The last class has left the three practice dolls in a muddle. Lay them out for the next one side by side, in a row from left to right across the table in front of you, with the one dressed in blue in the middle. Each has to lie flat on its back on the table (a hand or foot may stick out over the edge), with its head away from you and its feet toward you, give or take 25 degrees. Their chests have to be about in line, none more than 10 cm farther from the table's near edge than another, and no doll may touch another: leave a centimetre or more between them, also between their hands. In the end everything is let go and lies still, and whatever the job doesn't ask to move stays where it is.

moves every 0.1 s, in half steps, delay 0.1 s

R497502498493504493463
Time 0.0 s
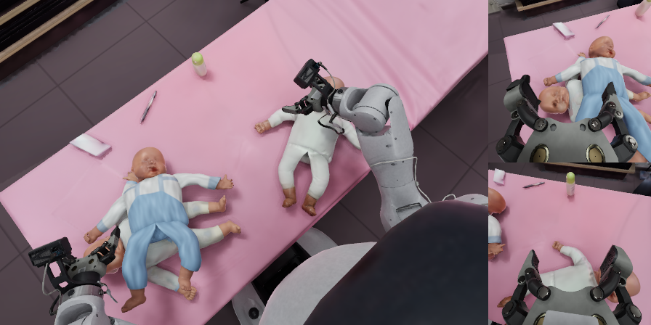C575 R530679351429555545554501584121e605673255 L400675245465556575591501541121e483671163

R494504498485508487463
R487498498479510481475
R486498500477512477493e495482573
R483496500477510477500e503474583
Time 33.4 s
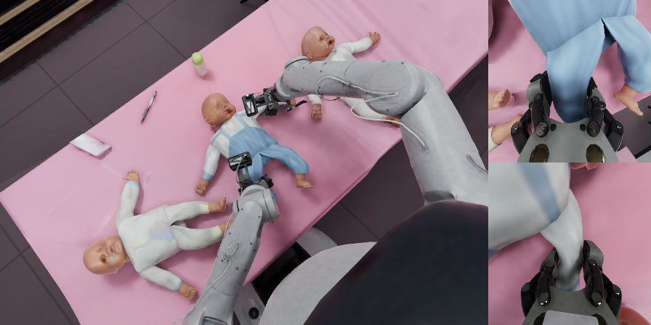C575 R511729360460592500471487595042e575613314 L508719289502589545594482531063e476667187

R500504497 L498506499
R499508494 L498512499
R500514493497498500490 L498516499
R499516492 L498518496
R500500500500500500490 L500500500500500500490
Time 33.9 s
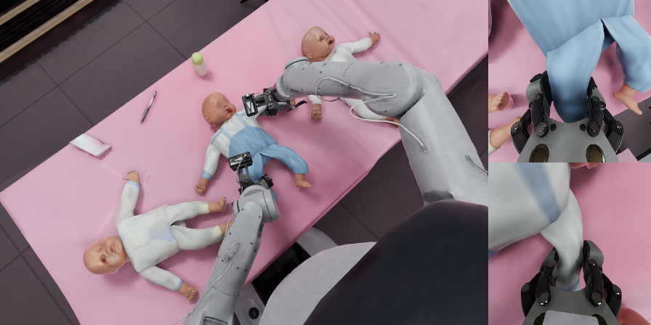C575 R511730360459591501471486595042e575614313 L508720290502589546594483530063e476667187

R500500500 L500500500
hold
hold
hold
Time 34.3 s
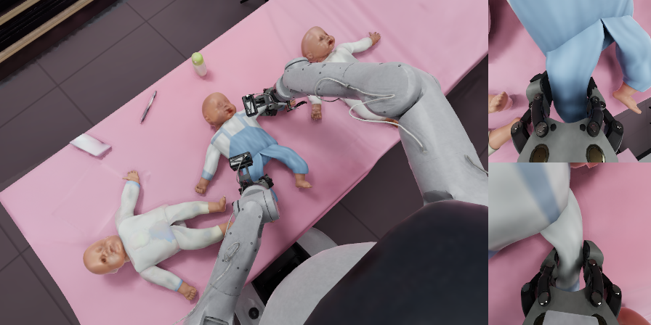C575 R511730360460592501471486595041e575614313 L508720290502589546594483530063e476667187

hold
R498500499499500502531 L498500499500500500532
R498500499500500500531 L500500500500500500532
R501500498500500500527 L498500499500500500527
R507504500500498497508 L497502498500500500509
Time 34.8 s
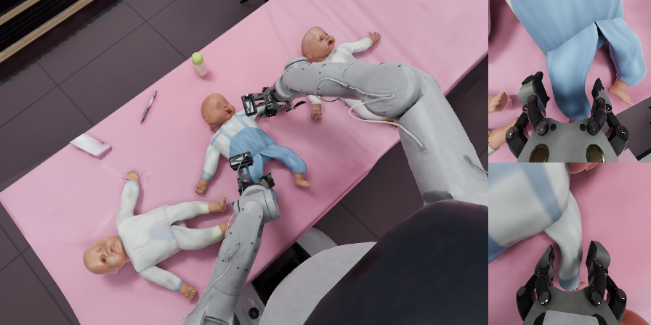C575 R510730360458591501472486595071e575615313 L509720290502589546594482530093e476667187

R507504500 L497504498
R504504501 L498504499
R505504496
R518474495 L497472483
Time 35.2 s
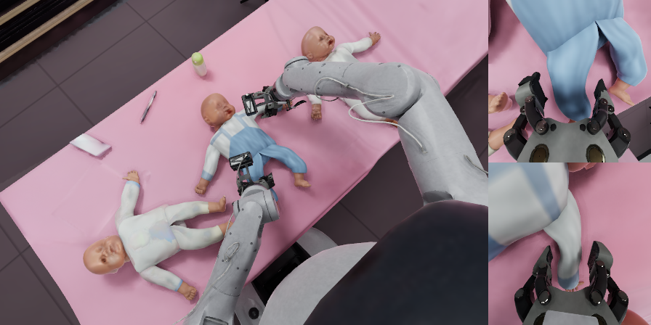C575 R511730360459591501471486595071e576612314 L508720290502589546594482530094e475667186

R530442496 L496440468
R539404503 L488420458500510503500
R543388501 L481416450498518506500e449488481
R539398501e587434498 L474446464499522509500e456486486
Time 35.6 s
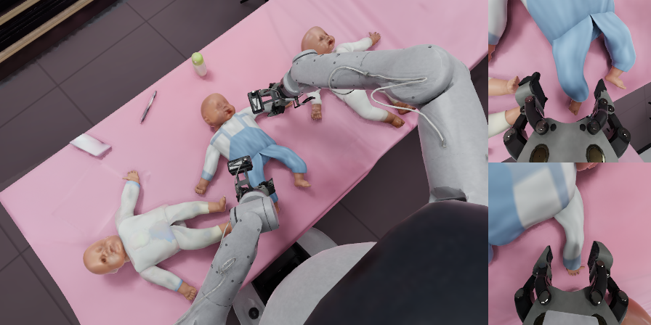C575 R519716358460592500470487595071e585602315 L506707281504590544596484524094e469666184

R531414498e581454493 L475476480500522507500
R526422494 L472494480497522508500
R517446497 L481496489498514503500
R516450499 L476494485497520505500e449472503
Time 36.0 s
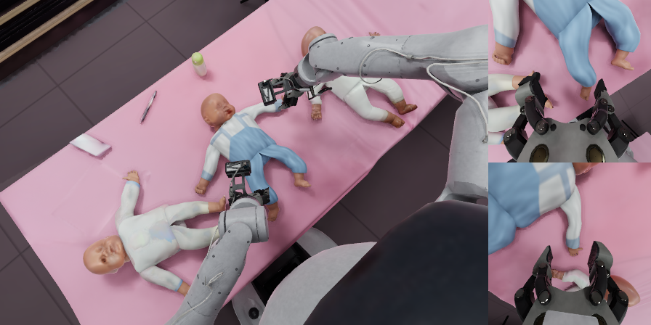C575 R524702357460591501471487595071e598593314 L503704277506590542599488510094e461662182

R523444495 L469494478494530508500e433462501
R516456499 L457492474495536514500
R503480502 L461492472496536512500
L462492471495536511500
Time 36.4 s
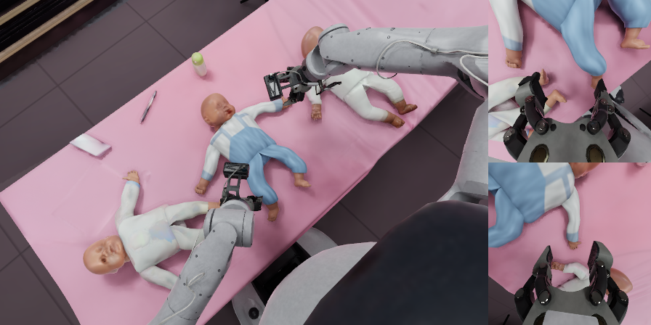C575 R527695356459591500471487595071e603589312 L496703271511593535598495482094e449655181

L461494472493536510500e440448499
L460492474495534511500e436440501
L455492473495536514500
L461492472495536511500
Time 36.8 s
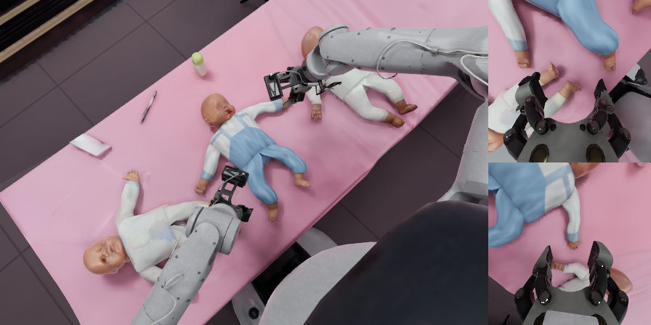C575 R527695356459591501471487595071e603589312 L490702265513595529592500460094e441648180

L462494471495534511500
L462494471495536511500e458444497
L462494471493536510500e456436500
L456492472494536513500
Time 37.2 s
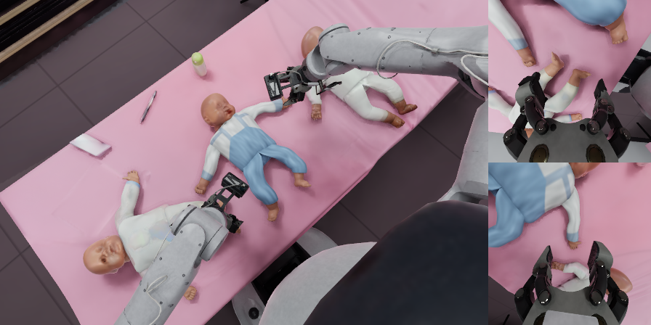C575 R527695356459591500471487595071e603589312 L483700259513597521578503437094e434640178

L459494471494536513500
L462494471495534511500
L462494471493534510500e472446498
L462494471493536510500e473440500
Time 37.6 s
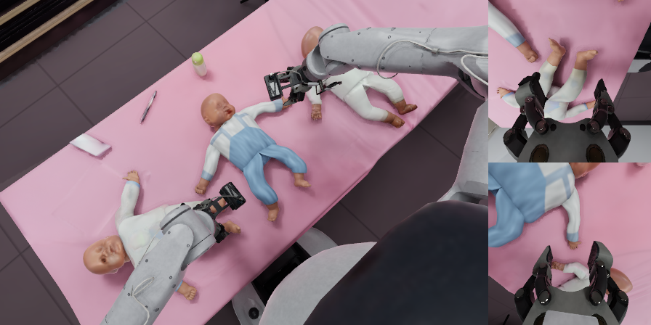C575 R527695356459591500471487595071e603589312 L476699253511598514559504419094e429632177

L458492473494536513500
L459492471495534511500
L463494469495536511500
L462494471495536511500e485452494
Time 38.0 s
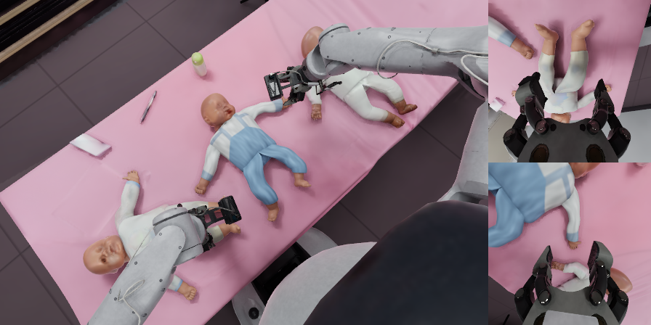C575 R527695356459591501471487595071e603589312 L467698246506600507531504405094e425622176

L464494472493536510500e484446498
L463508476495530511500
L473522483497522508500
L486522485497514505500
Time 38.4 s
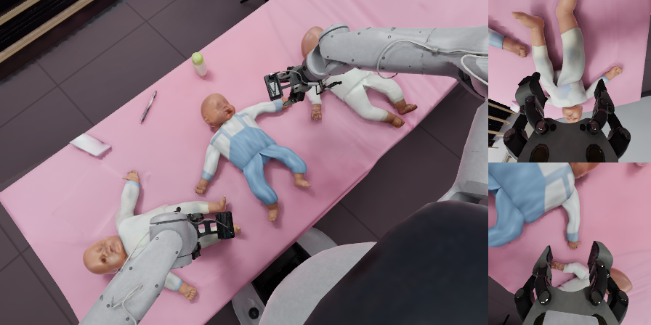C575 R527695356459591501471487595071e603589312 L462699242501600503513503401094e424617176

L494522491e496480509
L498522496e495476514
L494518498
L496516499
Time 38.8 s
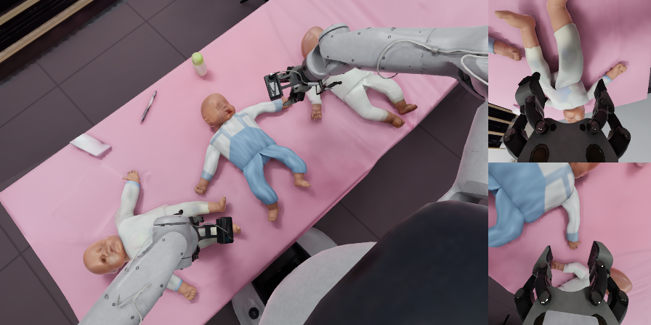C575 R527695356459591501471487595071e603589312 L461703241500600502510502401094e423616176

L500516500
L501516498
L501516498e499486512
L501512498e498480513
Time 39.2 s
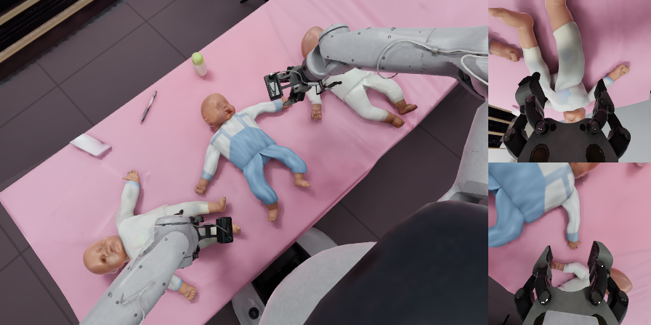C575 R527695356459591501471487595071e603589312 L461706241501600502511502401094e424616177

L496504499
L496502502
hold
hold
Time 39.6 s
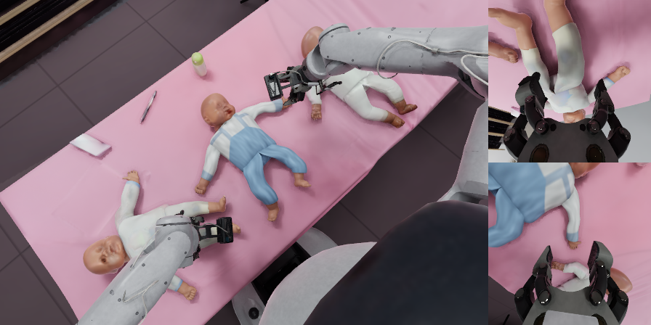C575 R527695356459591501471487595071e603589312 L461707241500600502511502401094e423615178

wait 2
L502518497
L503534495
L506546492
L505546493
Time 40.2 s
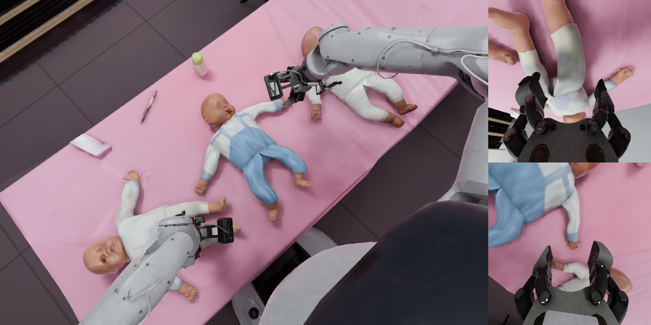C575 R527695356459591501471487595071e603589312 L461712241500600503510503401094e424616179

L503530495e502498514
L502526497e500492517
L497524500
L498526499
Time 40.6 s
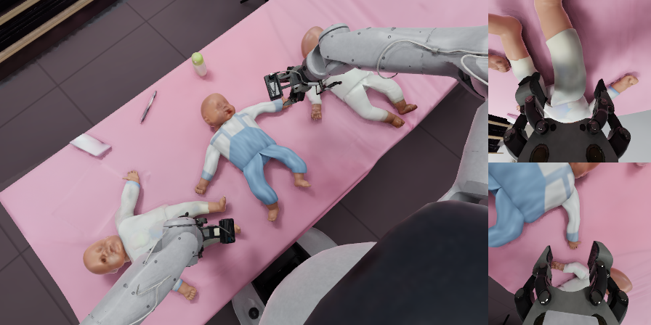C575 R527695356459591501471487595071e603589312 L461719241500600502510502401094e425618181

L501518498
L501516498
L501514498e501492513
L501516498e501490516
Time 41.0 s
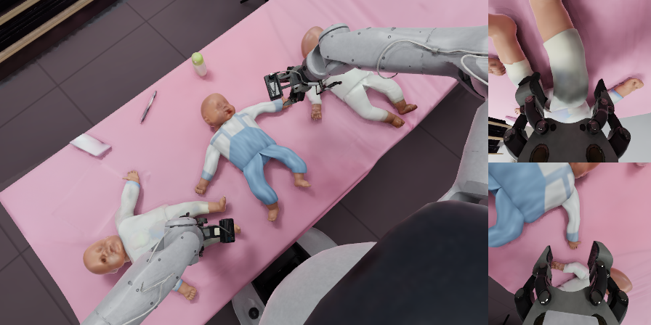C575 R527695356459591501471487595071e603589312 L462722240501600502511502401094e425618183

L497514500
L497514500
L500512497
L501506498
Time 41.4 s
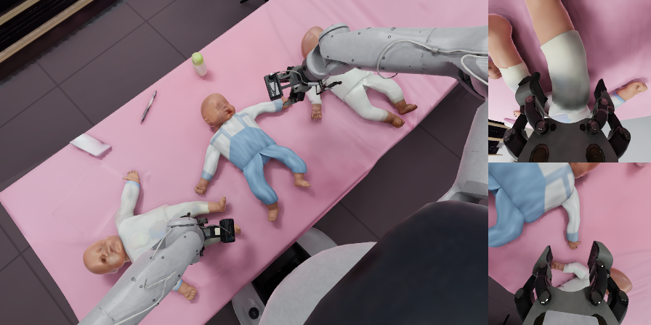C575 R527695356459591501471487595071e603589312 L461724241500600502510502401094e425618185

Le500494507
hold
hold
hold
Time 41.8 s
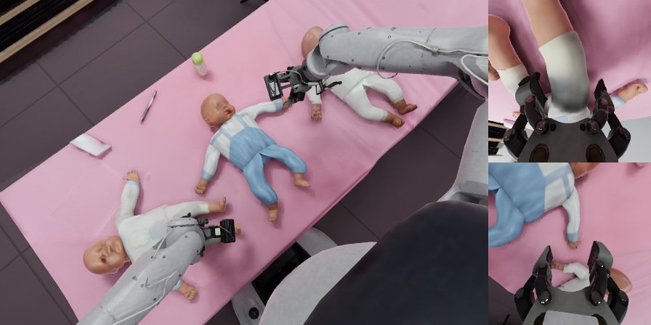C575 R527695356459591501471487595071e603589312 L462724241500600502510502401094e426618185

L500500500498500499460
L498500499498500499460
L501500498500500500460
L501502498500500500460
